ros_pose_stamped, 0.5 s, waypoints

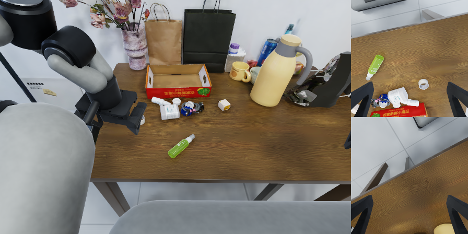R 250 -341 264, 0 0 -100, 50 87 0, 89. L 331 191 246, 9 0 -100, 21 98 2, 89. Base. Camera 62 58 554, 70 0 -71, 0 -100 1
right_pose: {position: {x: 0.2499, y: -0.3413, z: 0.2640}, orientation: {x: -0.259, y: -0.966, z: 0.000, w: 0.002}}
right_gripper: {position: 0.0893}
left_pose: {position: {x: 0.3309, y: 0.1906, z: 0.2461}, orientation: {x: 0.104, y: 0.994, z: 0.006, w: 0.044}}
left_gripper: {position: 0.0889}
base: {forward: 0.0000, left: 0.0000, turn_left: 0.000}

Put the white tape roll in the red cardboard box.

right_pose: {position: {x: 0.2499, y: -0.3411, z: 0.2638}, orientation: {x: -0.259, y: -0.966, z: 0.001, w: 0.003}}
left_pose: {position: {x: 0.3310, y: 0.1907, z: 0.2460}, orientation: {x: 0.104, y: 0.994, z: 0.006, w: 0.044}}
base: {forward: 0.0252, left: -0.0025, turn_left: 0.000}
